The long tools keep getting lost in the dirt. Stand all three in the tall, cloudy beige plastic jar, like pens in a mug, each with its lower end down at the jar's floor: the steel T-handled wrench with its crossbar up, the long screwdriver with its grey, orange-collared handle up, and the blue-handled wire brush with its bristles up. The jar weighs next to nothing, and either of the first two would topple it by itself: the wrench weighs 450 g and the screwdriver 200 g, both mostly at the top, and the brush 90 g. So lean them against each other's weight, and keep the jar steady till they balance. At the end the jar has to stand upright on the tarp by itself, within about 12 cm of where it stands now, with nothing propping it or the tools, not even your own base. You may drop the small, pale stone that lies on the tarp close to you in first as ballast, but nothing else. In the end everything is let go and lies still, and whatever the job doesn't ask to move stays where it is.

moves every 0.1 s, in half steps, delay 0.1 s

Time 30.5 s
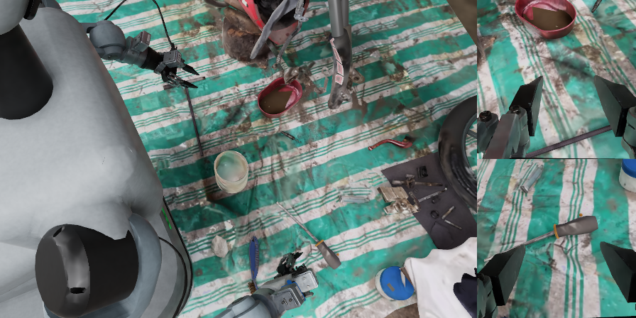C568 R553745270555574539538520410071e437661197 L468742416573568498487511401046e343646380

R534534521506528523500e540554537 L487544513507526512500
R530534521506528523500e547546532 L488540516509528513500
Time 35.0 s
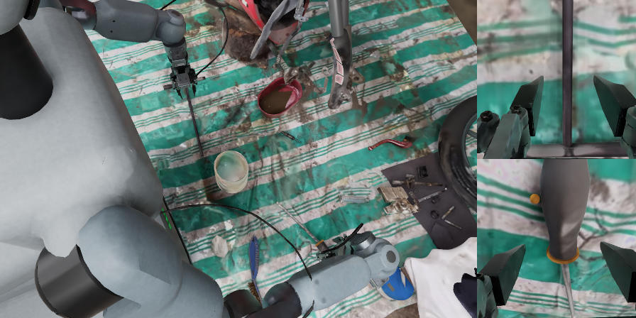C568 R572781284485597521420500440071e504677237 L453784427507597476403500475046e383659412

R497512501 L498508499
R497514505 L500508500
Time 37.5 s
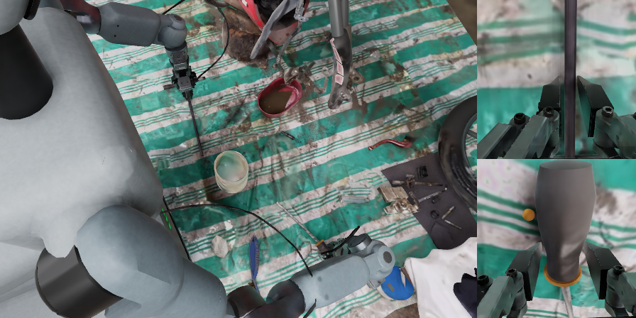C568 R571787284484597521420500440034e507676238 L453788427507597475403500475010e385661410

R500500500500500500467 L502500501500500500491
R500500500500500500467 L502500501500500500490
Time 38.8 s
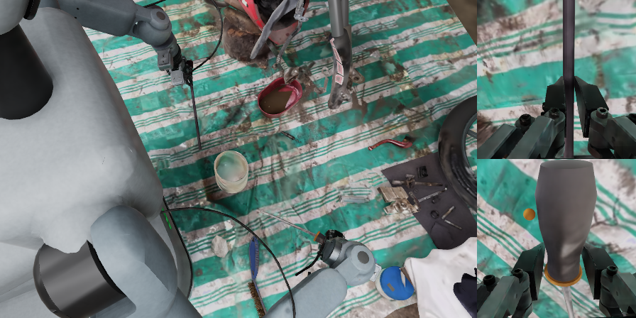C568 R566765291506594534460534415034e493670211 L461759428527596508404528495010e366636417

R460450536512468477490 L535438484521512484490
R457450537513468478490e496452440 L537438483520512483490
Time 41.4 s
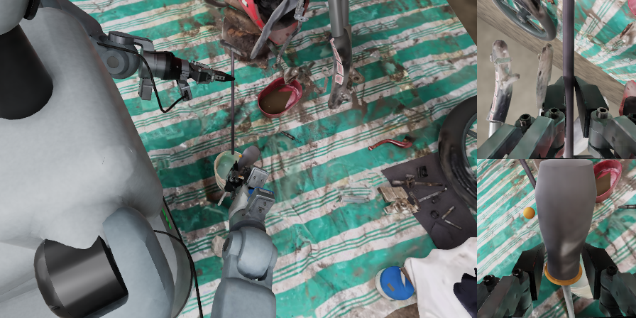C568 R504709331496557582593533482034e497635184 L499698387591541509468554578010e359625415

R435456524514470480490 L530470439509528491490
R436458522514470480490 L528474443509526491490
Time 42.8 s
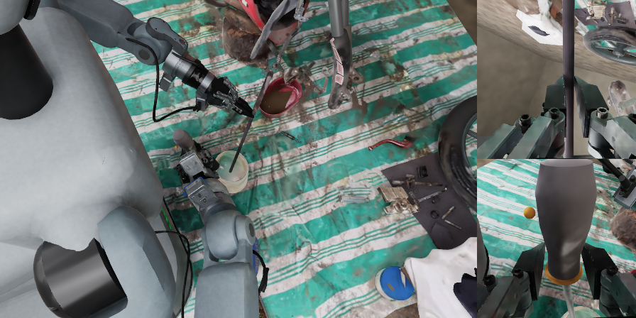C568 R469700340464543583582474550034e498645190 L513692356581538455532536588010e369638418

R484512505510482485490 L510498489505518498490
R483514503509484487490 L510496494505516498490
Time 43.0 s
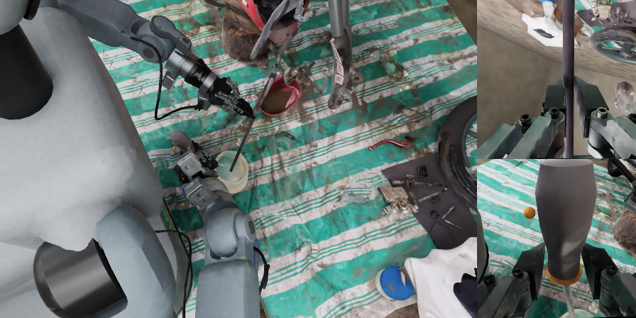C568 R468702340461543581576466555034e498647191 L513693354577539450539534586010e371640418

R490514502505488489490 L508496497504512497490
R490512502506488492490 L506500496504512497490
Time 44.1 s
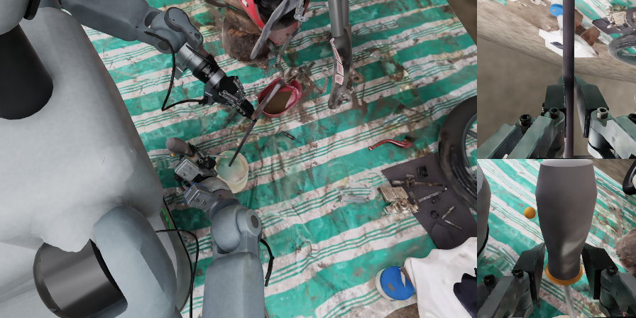C568 R466707340456543579565455561034e499650194 L514695354571541443549530582010e375642420

R497496501 L504494497
R497496501 L501496498
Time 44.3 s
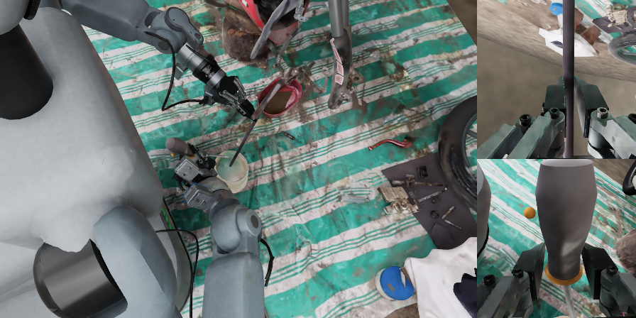C568 R466706341455543579565455561034e499650194 L514694354571540442549530582010e375642420

hold
hold
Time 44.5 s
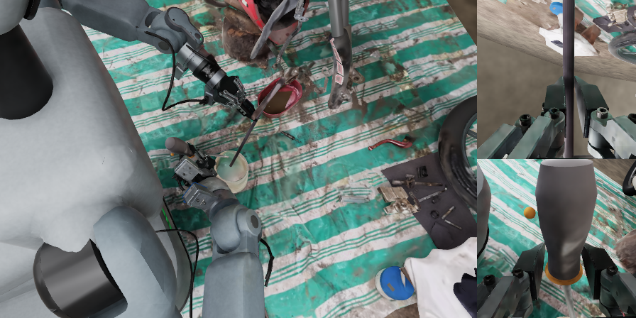C568 R466706341455543579565455561034e499650194 L514694354571540442549530582010e375642420

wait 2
R505524503 L501530503497500505490
R512548504 L504560504496500509490
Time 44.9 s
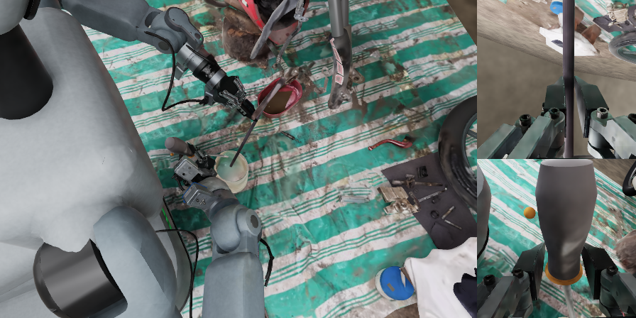C568 R466707341455542579564455561034e499651194 L514695353571540442550531581010e376644419

R514550503 L505560509497500510490
R517552502 L506560510497500510490
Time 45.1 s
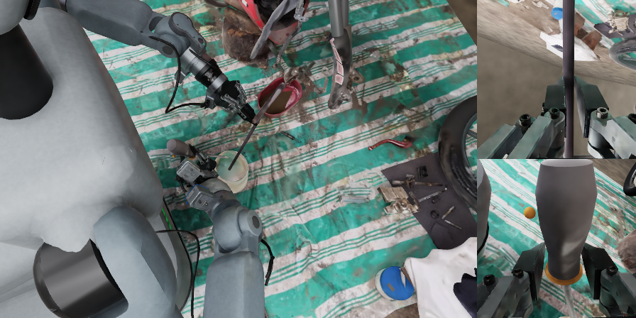C568 R467712341455543578565455562034e499653196 L514702353569542441548534581010e377647418

R518556504 L509566509496500512490
R516548503 L505560509497498510490
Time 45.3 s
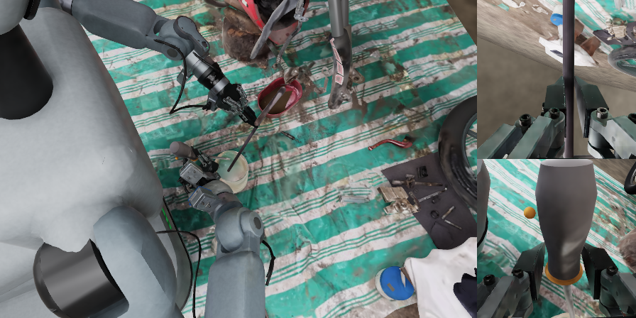C568 R468717341455542579564455562034e498655197 L515708354567543440548537580010e379649417

R516550503 L504560511496498509490
R515554505 L505568507495500511490
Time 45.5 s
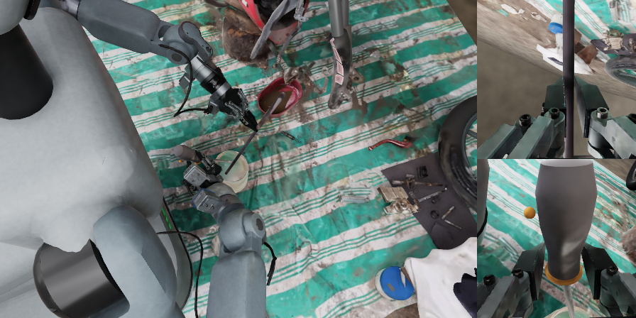C568 R470723342455542579564455562034e498657199 L516714354566544439546540579010e381653415

R514550503 L505560507497500510490
R517548502 L505556509497500510490
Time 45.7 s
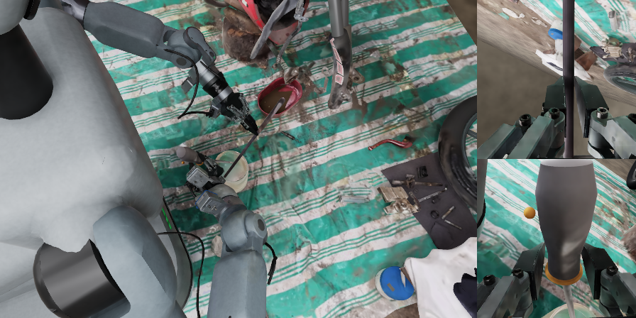C568 R471727342455543578565455562034e497659200 L516719355565546439545542579010e382655414

R516548503500498500490 L505556509496500509490
R514548503e488526519 L503558508496498509490
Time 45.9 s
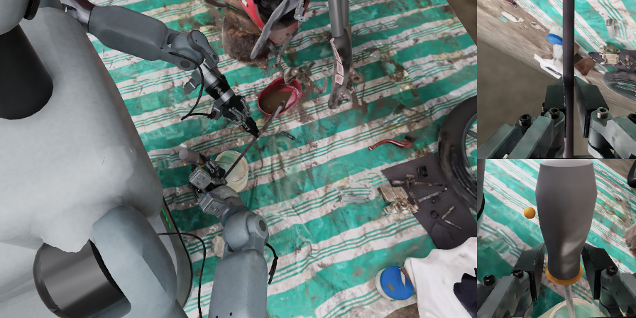C568 R472732343454542578564455562034e497662202 L517725355563547438543545578010e385658413

R511530501e488516510 L503536508499498506490
R508524502 L503528504500500504490
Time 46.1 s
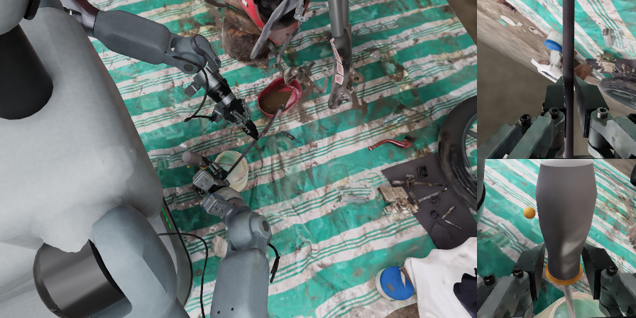C568 R473734343454542578564455562034e496663203 L517728356563547438542546578010e386659413

R509524500 L503528504498500504490
R508524502 L501532503497500505490
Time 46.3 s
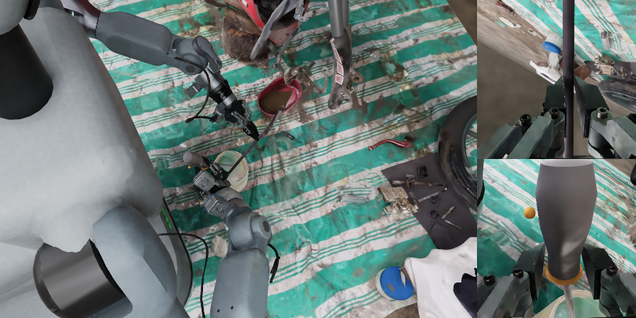C568 R473737343454542578564455562034e496664204 L517731356562548438542547578010e387660412

R508520502 L500526504
R505516503 L503520504
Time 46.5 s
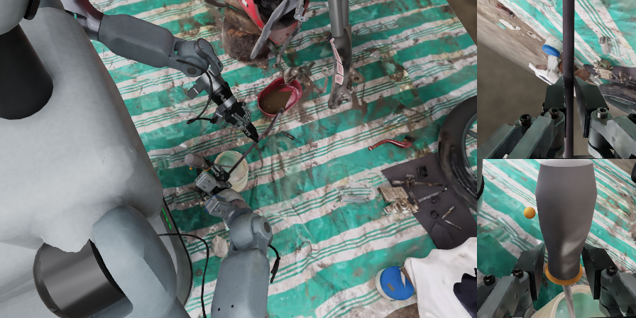C568 R474738343454542578564455562034e496665205 L517733356561548438541548578010e388661412

R506516501 L501518503498500504490
R504514500 L502516501
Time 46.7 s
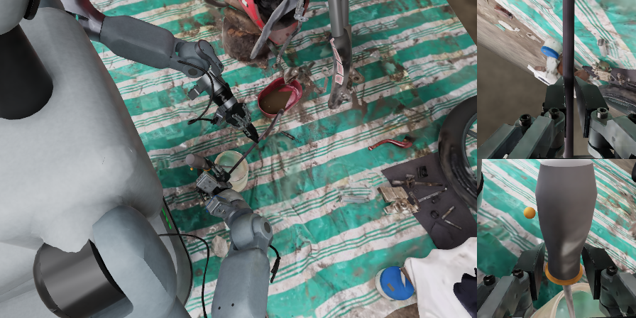C568 R474739343454542578564455562034e496665205 L517735356561548437541548577010e388662411

R504514502 L501516503
R505514503 L502516501498500504490
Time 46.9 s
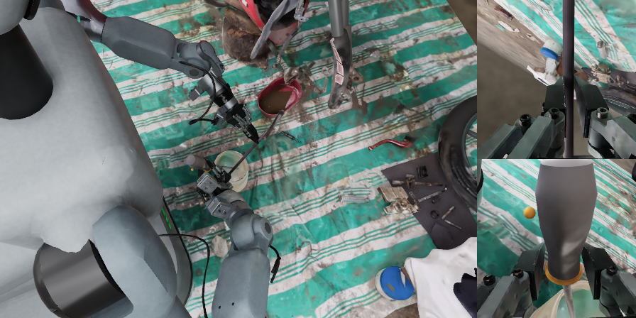C568 R474741343454543578564455562034e495665206 L517736357561548437541549577010e389662411

R504508502 L502512501
R504504500 L502504501
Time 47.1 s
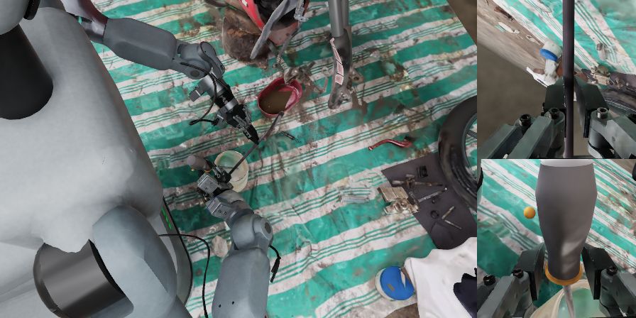C568 R475741343454543578564455562034e495666206 L518737357560549437540550577010e389663411

hold
hold
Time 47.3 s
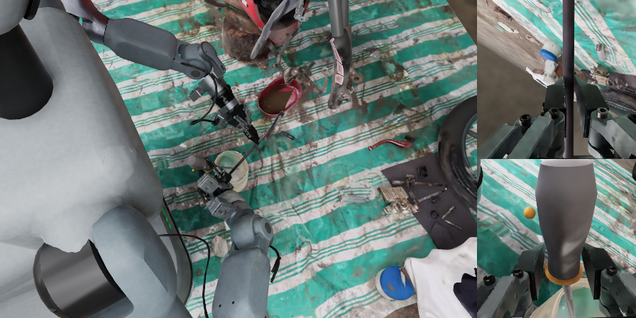C568 R475741343454543578564455562034e495666206 L518737357560549437540550577010e390663411

R502500501500500500540
R502500501500500500540
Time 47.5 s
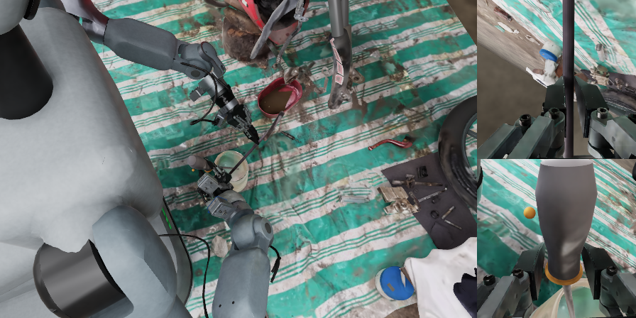C568 R475741343454542578564455562037e495666206 L518737357560549437540550577010e390663411

R503500499500500500540
R502502496500502500536
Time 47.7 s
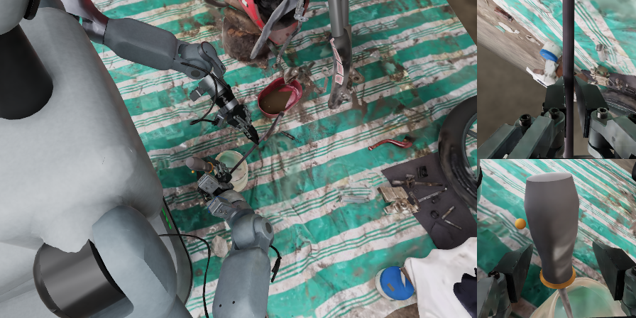C568 R475741343454542578564455562071e495666206 L517737357560549437540550577010e390663411

R519478467500502500522
R535454435498500499513
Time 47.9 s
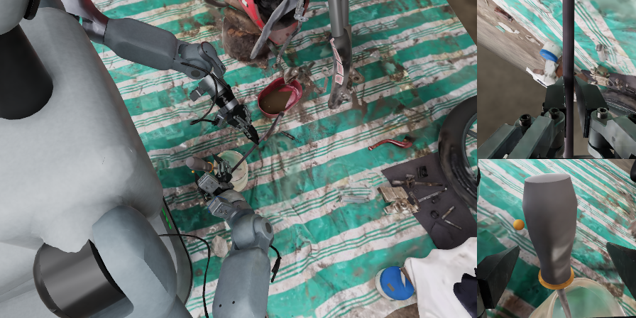C568 R476739342454541579565455561091e496663204 L517737357560549437540550577010e390663411

R544464424493502501500
R537482434489506504500
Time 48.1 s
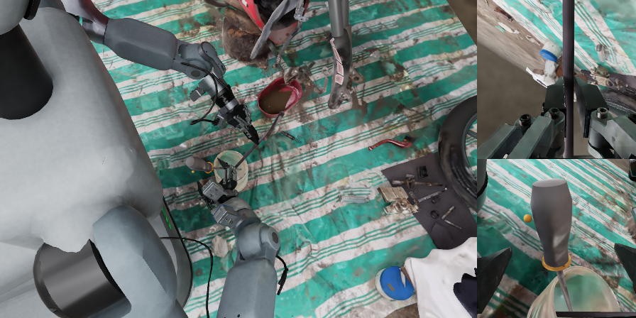C568 R481735334455543578565456562093e498657199 L517737357560549437540550577010e390663411

R529494436487508505500
R533506434487508505500
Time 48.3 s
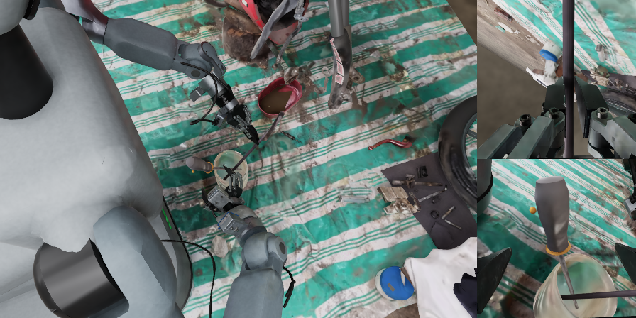C568 R485734326457546578569461561093e499651194 L517737357560549437540550577010e390663411

R531514433487506505500
R532522431486506502500
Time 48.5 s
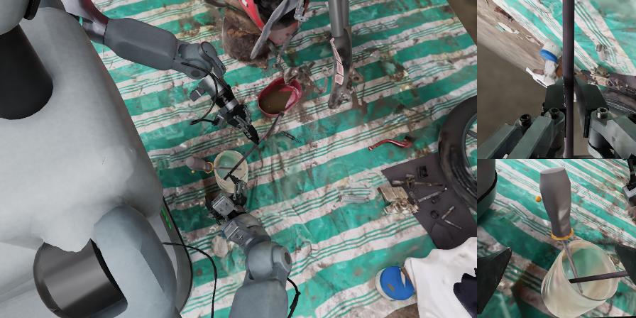C568 R488735320458549576570465561093e499646191 L517737357560549437540550577010e390663411

R534524432486508502500
R531526433487508503500
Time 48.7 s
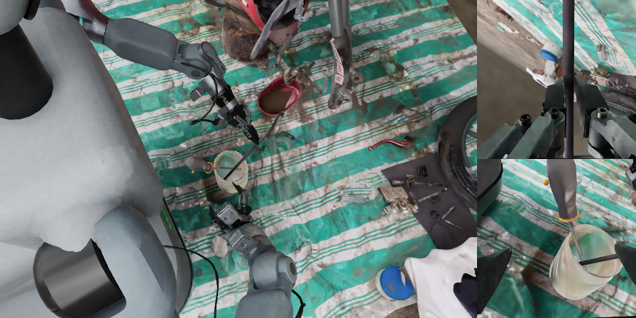C568 R491737315459551576572467561093e499644190 L517737357560549437540550577010e390663411

R531530433487508503500
R531532433486508502500
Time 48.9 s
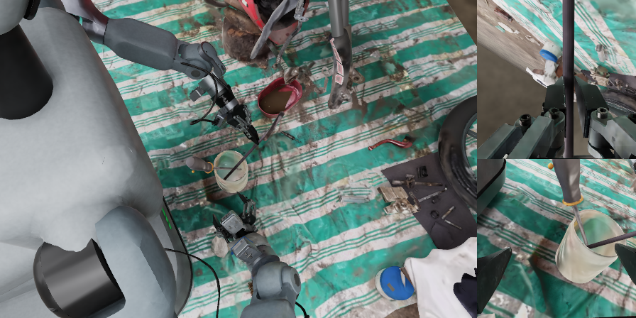C568 R493739309460553575574470560093e500640188 L517737357560549437540550577010e390663411

R532532431486508502500
R529530432487508500500e489480486
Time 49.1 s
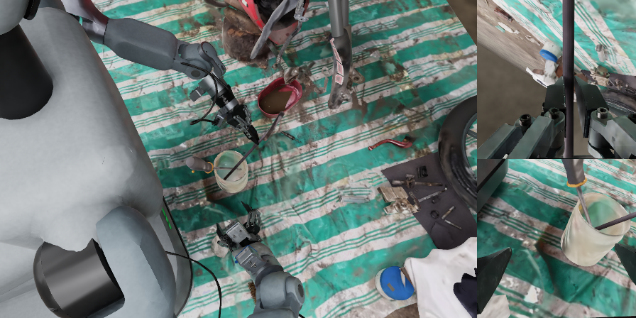C568 R497742303462556573576473560093e499638187 L517737357560549437540550577010e390663411

R527532431487506500500e489482486
R527534431486506502500
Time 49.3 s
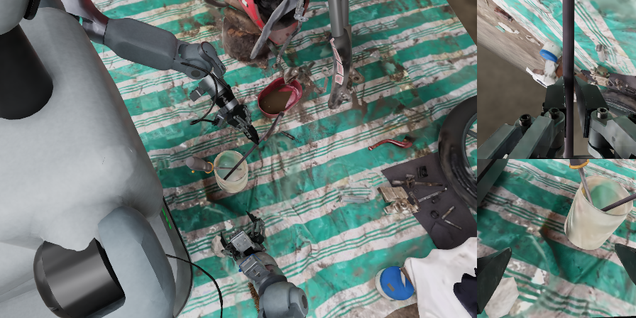C568 R499745297464559572577476559093e499636185 L517737357560549437540550577010e390663411

R530534430486508502500
R527534431487508500500
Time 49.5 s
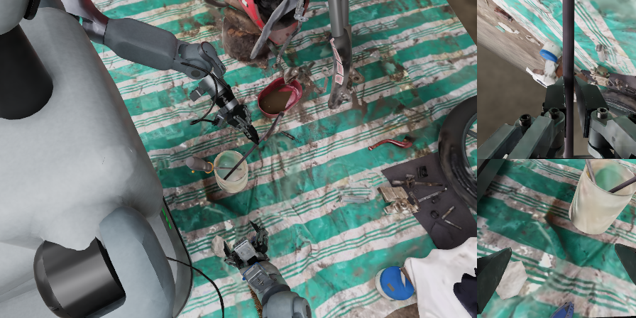C568 R502748290465562570579479558093e498634185 L517737357560549437540550577010e390663411

R526534430487508500500
R526534430486508502500
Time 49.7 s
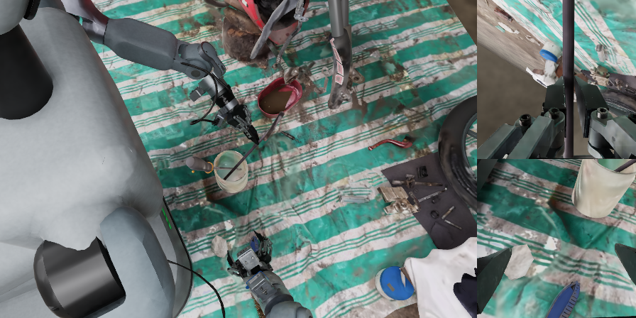C568 R505751284467565568580481556093e498633184 L517737357560549437540550577010e390663411

R526534428486510502500
R524536429487510500500
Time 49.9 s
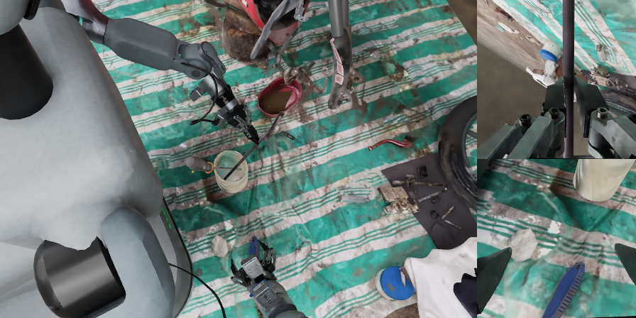C568 R508754278469568567582484554093e498631183 L517737357560549437540550577010e390663411

R522536428485508499500
R521536430484508501500
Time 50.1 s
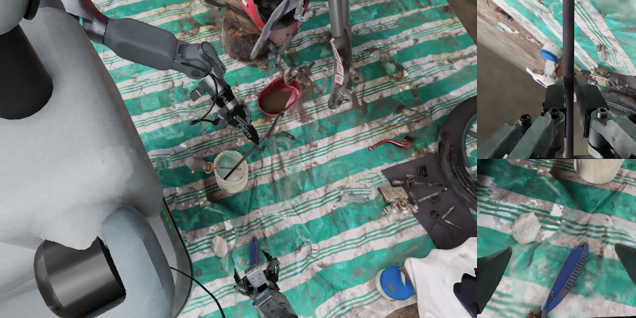C568 R510758272471571564584486553093e498630183 L517737357560549437540550577010e390663411

R524536429484510501500
R520538427484510501500
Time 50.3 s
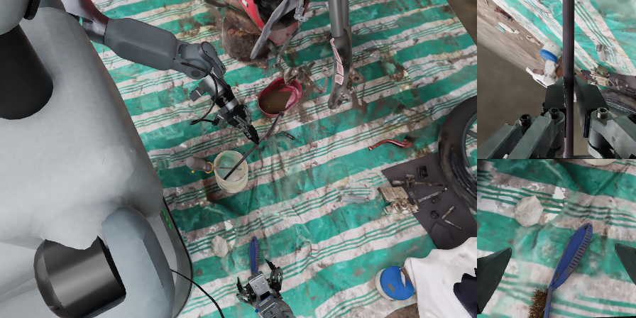C568 R513761266473574562586489550093e498630183 L517737357560549437540550577010e390663411

R520540427484510501500e488504496
R520540432484510501500e487508496
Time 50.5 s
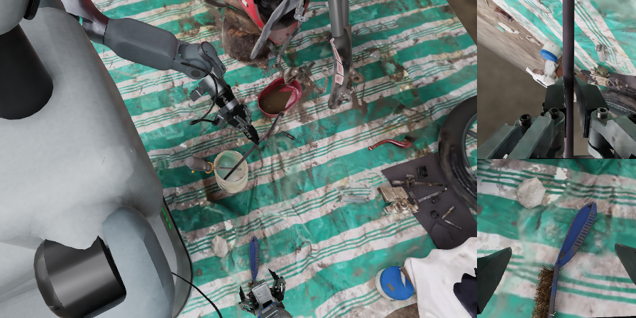C568 R515765259475577559587492548093e498630183 L517737357560549437540550577010e390663411

R519536444485510499500
R511526459488508501500
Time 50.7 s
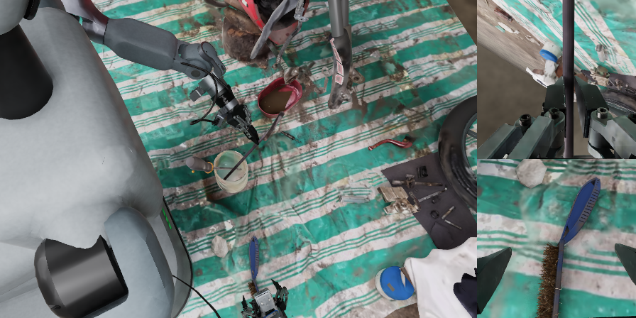C568 R517768253477580555589494545093e497631182 L517737357560549437540550577010e390663411

R508526470490508502500
R504528478488508501500
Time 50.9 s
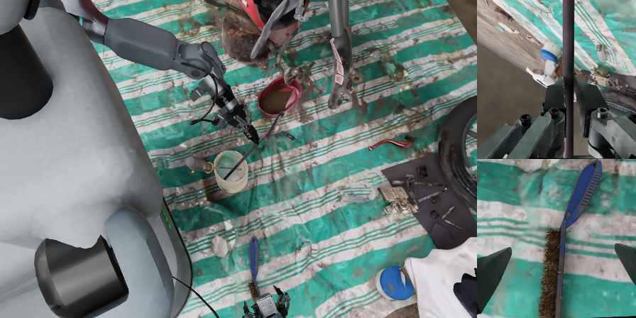C568 R518771250479582553591496542093e496632183 L517737357560549437540550577010e390663411

R504526482489508499500
R503520486493506501500
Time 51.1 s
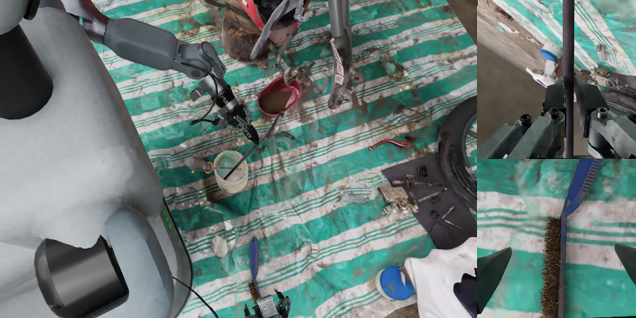C568 R519773249480584551592497540093e496633183 L517737357560549437540550577010e390663411

R497516487495504502500
R500516487493504501500
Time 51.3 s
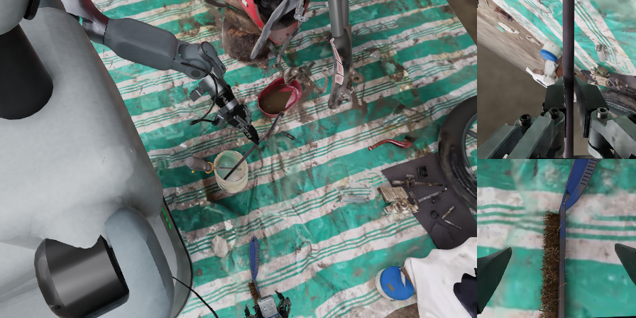C568 R519775248481585550592498539093e496633183 L517737357560549437540550577010e390663411

R501514489494504499500
R500514491496504500500
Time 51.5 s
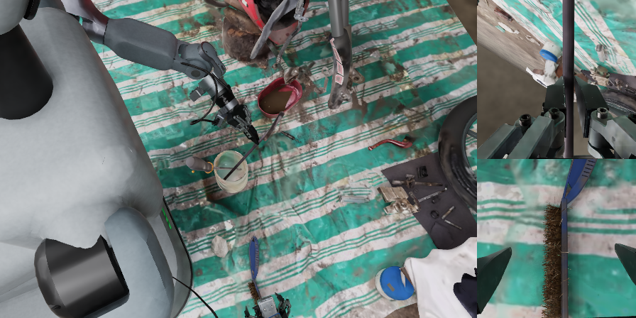C568 R519776247482586548593499537093e496634183 L517737357560549437540550577010e390663411

R499514488495504502500
R498510490
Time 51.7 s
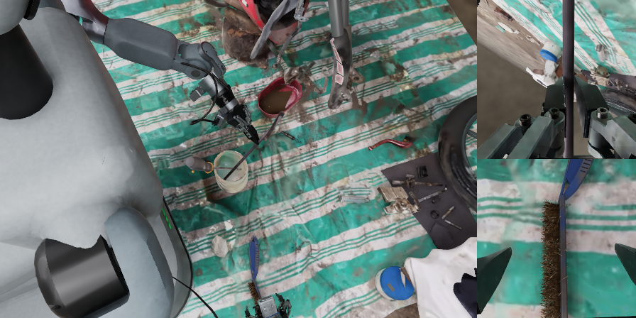C568 R519777246482586547593500536093e496634183 L517737357560549437540550577010e390663411

R500504496
hold
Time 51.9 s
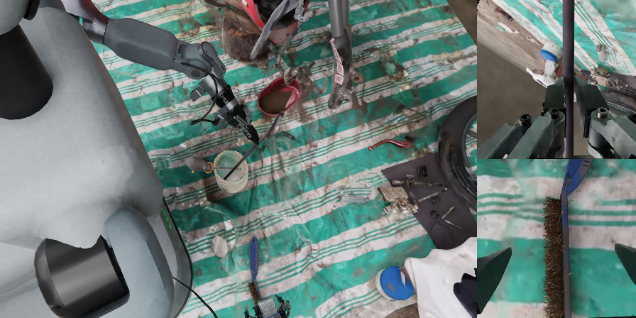C568 R519778246482586547593500536093e496635183 L517737357560549437540550577010e390663411

hold
R500502496
R500502496
hold
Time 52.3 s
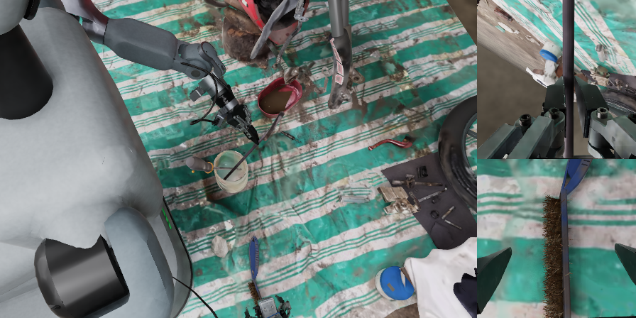C568 R519778246482587547593500536093e496635183 L517737357560549437540550577010e390663411

hold
hold
R493514501500500500472
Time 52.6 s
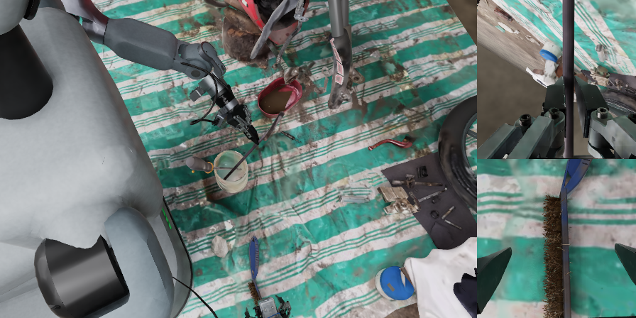C568 R519778246482587547593500536093e495635183 L517737357560549437540550577010e390663411

R488524501500502500472
R487526500500502500480
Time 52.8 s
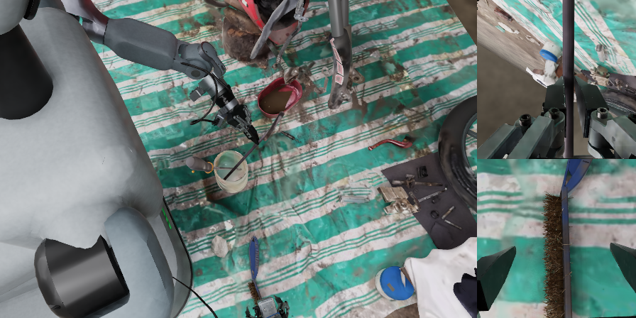C568 R518781246482587547594500535069e495637184 L517737357560549437540550577010e390663411

R493514496498500499495
R495512497
